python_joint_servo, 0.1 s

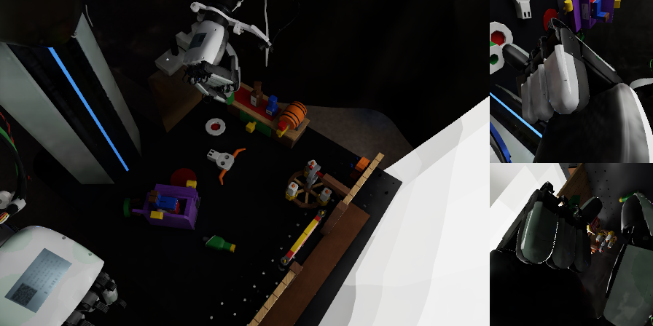R joints 28 -34 48 -29 -53 -50, 429 -281 215, -1 42 -91, -100 -2 0, 24, tips 38 96 70, 40 48 74, 24 75 5, 40 72 -8, 55 71 -20. L joints 44 -30 38 67 -42 52, 311 151 98, 17 -1 -98, 2 -100 2, 21, tips 18 -96 80, 18 -48 81, 14 -73 18, 31 -74 7, 48 -74 -3. Camera 628 -214 665, -28 38 -88, 80 59 0
right.servo_j([0.484, -0.585, 0.838, -0.504, -0.933, -0.880])
right.gripper.move(0.024)
right.move_thumb(0.038, 0.096, 0.070)
right.move_index(0.040, 0.048, 0.074)
right.move_middle(0.024, 0.075, 0.005)
right.move_ring(0.040, 0.072, -0.008)
right.move_little(0.055, 0.071, -0.020)
left.servo_j([0.764, -0.524, 0.656, 1.175, -0.729, 0.914])
left.gripper.move(0.021)
left.move_thumb(0.018, -0.096, 0.080)
left.move_index(0.018, -0.048, 0.081)
left.move_middle(0.014, -0.073, 0.018)
left.move_ring(0.031, -0.074, 0.007)
left.move_little(0.048, -0.074, -0.003)

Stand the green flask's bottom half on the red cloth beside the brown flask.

right.gripper.move(0.028)
left.servo_j([0.855, -0.507, 0.700, 1.101, -0.813, 0.997])
left.gripper.move(0.000)
